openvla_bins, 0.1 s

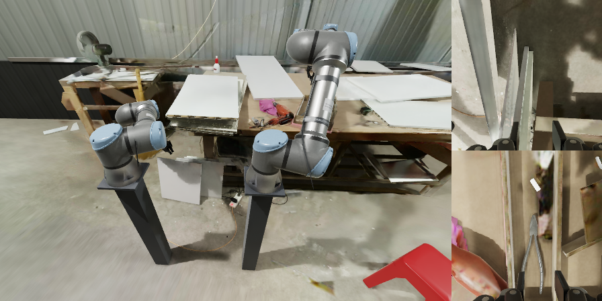R 581 -439 1245, 0 79 62, 89 28 -36, 33. L -483 15 1693, 50 79 36, 16 -49 86, 37. Camera 1483, 0 -78 -62

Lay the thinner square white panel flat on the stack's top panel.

128 128 128 128 128 128 95 130 132 131 128 127 128 79
